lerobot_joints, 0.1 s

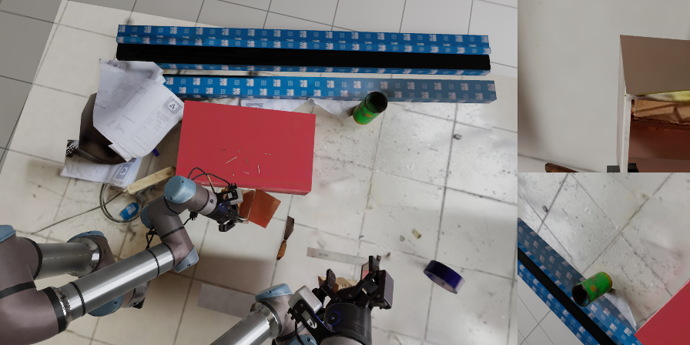R joints 42 -140 96 -84 -66 -86, 303 -293 595, 69 -14 -71, -50 62 -60, 87. L joints 43 -86 132 -157 -117 32, 342 -23 139, -10 -56 -83, 98 7 -17, 5. Camera 325 -96 1211, 18 4 -98, 26 -97 0
{"right_j1.pos": 41.7, "right_j2.pos": -140.3, "right_j3.pos": 96.3, "right_j4.pos": -84.0, "right_j5.pos": -65.6, "right_j6.pos": -86.4, "right_grip.pos": 100, "left_j1.pos": 43.4, "left_j2.pos": -86.2, "left_j3.pos": 131.7, "left_j4.pos": -157.4, "left_j5.pos": -116.5, "left_j6.pos": 31.6, "left_grip.pos": 6}

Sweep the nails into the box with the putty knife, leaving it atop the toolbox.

{"right_j1.pos": 41.7, "right_j2.pos": -140.3, "right_j3.pos": 96.3, "right_j4.pos": -84.0, "right_j5.pos": -65.6, "right_j6.pos": -86.4, "right_grip.pos": 100, "left_j1.pos": 43.7, "left_j2.pos": -85.4, "left_j3.pos": 131.8, "left_j4.pos": -157.9, "left_j5.pos": -116.6, "left_j6.pos": 31.9, "left_grip.pos": 0}
